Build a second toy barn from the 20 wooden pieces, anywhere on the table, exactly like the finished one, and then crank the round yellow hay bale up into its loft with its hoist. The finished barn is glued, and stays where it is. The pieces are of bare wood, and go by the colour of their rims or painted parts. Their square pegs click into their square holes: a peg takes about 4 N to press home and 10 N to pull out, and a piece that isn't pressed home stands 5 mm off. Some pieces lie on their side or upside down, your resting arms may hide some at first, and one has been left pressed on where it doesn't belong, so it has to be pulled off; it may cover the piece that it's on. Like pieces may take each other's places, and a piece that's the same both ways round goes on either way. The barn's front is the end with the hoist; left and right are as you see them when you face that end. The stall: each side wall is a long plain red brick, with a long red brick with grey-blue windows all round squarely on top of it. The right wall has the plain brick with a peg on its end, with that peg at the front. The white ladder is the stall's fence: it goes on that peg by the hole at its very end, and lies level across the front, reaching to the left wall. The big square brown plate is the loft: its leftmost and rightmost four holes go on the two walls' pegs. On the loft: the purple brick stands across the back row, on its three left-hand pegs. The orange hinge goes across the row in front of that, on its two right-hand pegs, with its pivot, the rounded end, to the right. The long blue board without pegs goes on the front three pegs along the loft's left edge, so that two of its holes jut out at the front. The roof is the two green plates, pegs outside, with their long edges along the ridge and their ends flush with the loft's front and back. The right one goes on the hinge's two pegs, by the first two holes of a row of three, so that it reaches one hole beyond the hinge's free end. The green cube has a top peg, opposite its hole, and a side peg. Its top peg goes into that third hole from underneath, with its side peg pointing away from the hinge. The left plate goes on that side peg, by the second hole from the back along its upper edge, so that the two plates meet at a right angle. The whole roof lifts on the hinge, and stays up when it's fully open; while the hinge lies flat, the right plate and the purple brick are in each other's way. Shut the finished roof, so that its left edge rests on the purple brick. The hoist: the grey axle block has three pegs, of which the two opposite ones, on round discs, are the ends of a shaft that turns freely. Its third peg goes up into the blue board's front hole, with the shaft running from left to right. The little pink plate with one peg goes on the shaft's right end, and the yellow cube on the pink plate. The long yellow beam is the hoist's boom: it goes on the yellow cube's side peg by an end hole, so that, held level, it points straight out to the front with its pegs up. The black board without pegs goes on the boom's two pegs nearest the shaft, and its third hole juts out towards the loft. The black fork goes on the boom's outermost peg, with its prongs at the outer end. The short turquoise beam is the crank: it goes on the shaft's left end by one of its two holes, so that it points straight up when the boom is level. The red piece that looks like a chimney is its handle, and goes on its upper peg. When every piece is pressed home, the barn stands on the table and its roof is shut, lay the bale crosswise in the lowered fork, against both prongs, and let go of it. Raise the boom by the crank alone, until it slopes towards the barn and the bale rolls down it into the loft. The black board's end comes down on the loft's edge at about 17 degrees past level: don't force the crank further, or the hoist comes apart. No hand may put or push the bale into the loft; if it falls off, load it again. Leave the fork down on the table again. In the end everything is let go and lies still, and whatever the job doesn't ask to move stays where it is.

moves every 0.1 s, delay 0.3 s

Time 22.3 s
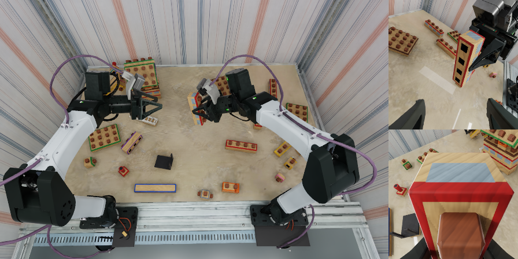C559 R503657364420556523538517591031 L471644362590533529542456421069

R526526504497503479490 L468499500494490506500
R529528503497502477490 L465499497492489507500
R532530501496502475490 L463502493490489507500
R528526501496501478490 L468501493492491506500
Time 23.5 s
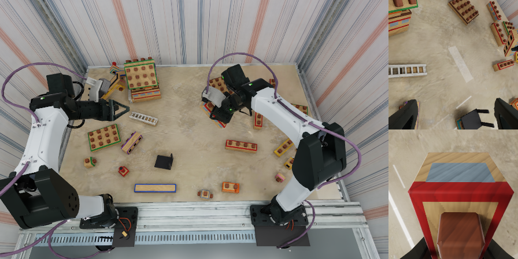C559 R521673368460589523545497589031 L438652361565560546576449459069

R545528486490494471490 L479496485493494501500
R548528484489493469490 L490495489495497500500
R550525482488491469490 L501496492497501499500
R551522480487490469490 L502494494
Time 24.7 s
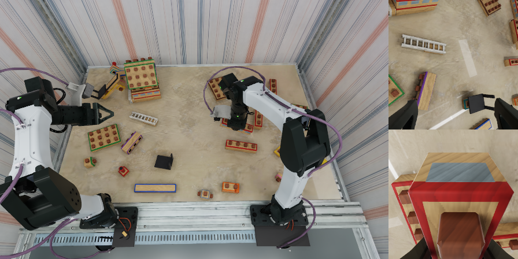C559 R545687364512599507522490597031 L428652356557568545582449473069

R521507486491497489490 L501498501
R519510486491498490490 L501498501
R519512485491499490490 L501498501
R518514484491499490490
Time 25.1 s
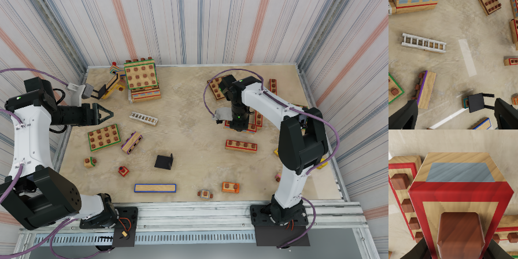C559 R548688363519598505518491598031 L428652355558568545582449473069

R518514484491499491490
R518513484491499491490
R517512485491499491490
R517511486492499491490
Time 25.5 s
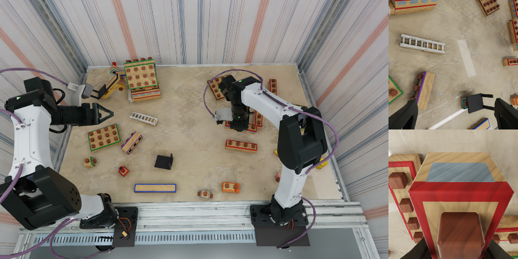C559 R549689363520598504517492598031 L428651355558568545581448473069

R516510486492499492490
R516509486492499492490
R515508487493499492490
R512505488494499494490
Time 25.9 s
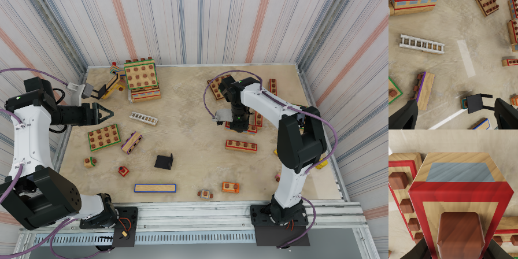C559 R549690363521598503517493598031 L428651355558567545581448473069

R508501490495500496490
R505499493497500498490
R502499496
R501499498
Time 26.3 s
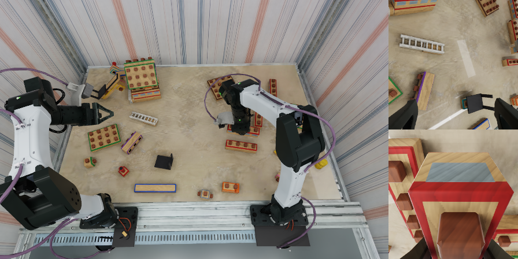C559 R552692361526597499516496599031 L428651355558567545581448473069

hold
hold
hold
hold
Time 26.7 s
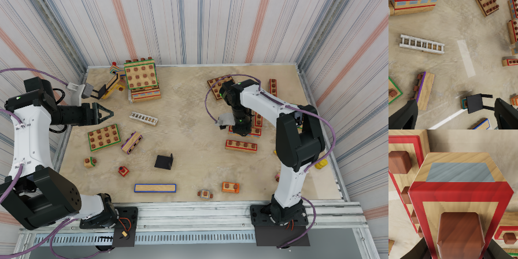C559 R553692360527596498516498599031 L428651356558567545581448473069

R496500491
R494500483
R492499482
R489493486505501502490
R488488490507502504490
R489487492508502504490
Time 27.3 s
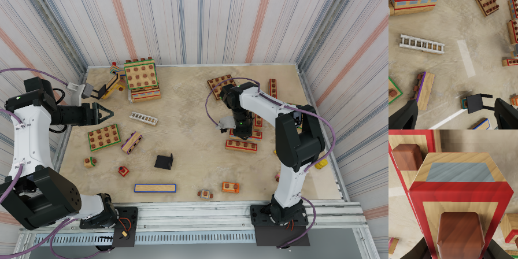C559 R554695355530595492515503599031 L428651356558567545581448473069

R489488496508502504490
R489491498507502504490
R489493499507501505490
R490496500507501504490
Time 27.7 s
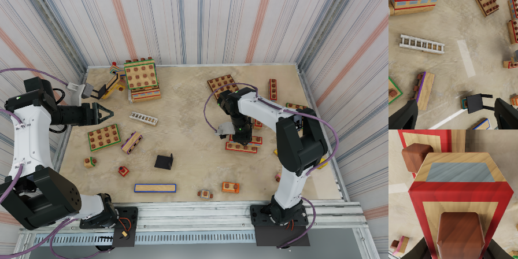C559 R553695350531595493515503599031 L428651356558567545581448473069

R491499502506501504490
R491499504506501504490
R491499505506501504490
R491499505506502504490
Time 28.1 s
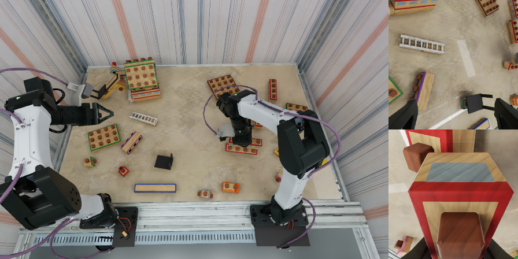C559 R553695348531595493515503599031 L428651356558567545581448473069

R491499505506501504490
R491499505506501504490
R491499505505501504490
R491499505504501504490
R493498504503501503490
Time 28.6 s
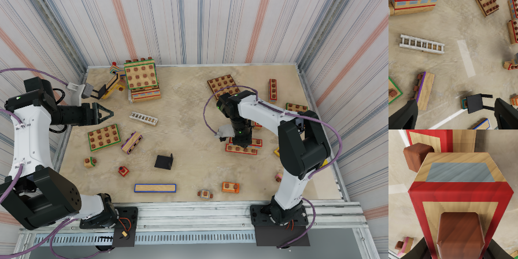C559 R553695348530595494515502599031 L428651356558567545581448473069

R495498502502501503490
R498497501
R499497500
R500497499
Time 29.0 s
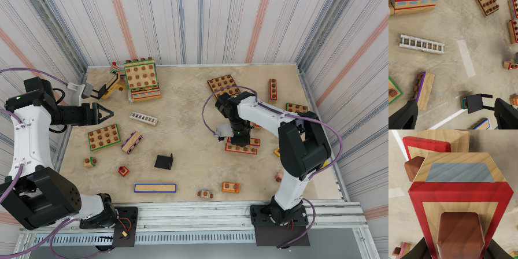C559 R551695349529596498515498599031 L428651356558567545581448473069

R501497499
R501498499
hold
hold
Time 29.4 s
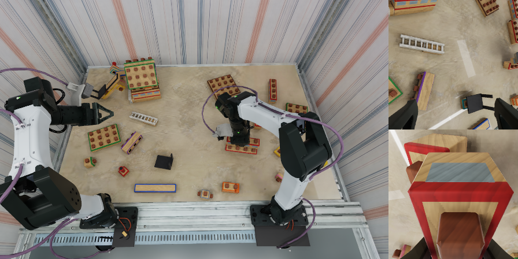C559 R551695350527596498516497599031 L428651356558567545581448473069

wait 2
R503501499
R504502500499501498490
R504502499
R504502499
R504502499
R503502499
R503502499
R503502499
R503502499
R503502499
R502502499
R502502499
R502502499
